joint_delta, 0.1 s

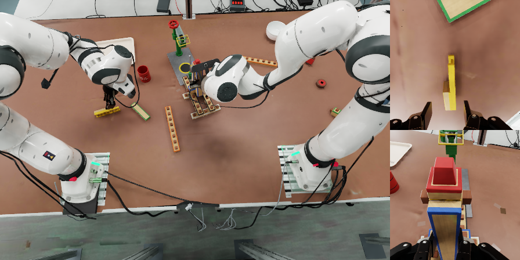R joints 30 13 28 -132 -94 148 120, 371 -37 163, 68 22 -70, 31 -95 0, 32. L joints -30 2 0 -150 26 127 25, 315 432 81, -14 48 -87, -96 -27 0, 50. Camera -257 11 1030, 39 -1 -92, -5 -100 -1

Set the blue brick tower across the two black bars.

R503503498501498498503468 L500500500500500500500499
